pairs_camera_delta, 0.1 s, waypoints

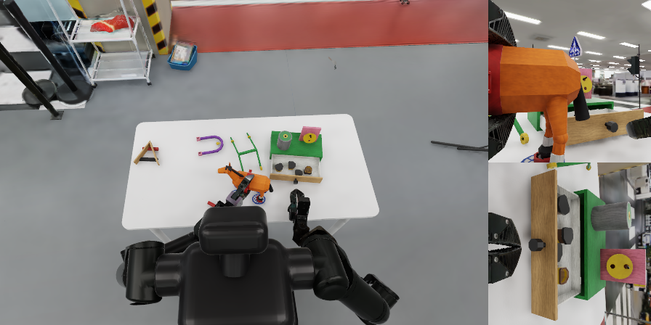R 244 136 1331, 8 -59 80, 100 8 -4, 0. L 42 67 1267, 60 -71 38, 0 48 88, 72. Camera 1280, 0 -47 -88

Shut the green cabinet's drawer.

R: position x=-1 y=+0 z=+0 rotation rx=+0.0 ry=+0.1 rz=+0.0 | L: position x=-5 y=+4 z=+10 rotation rx=+0.4 ry=-0.5 rz=+0.0 grip=-41
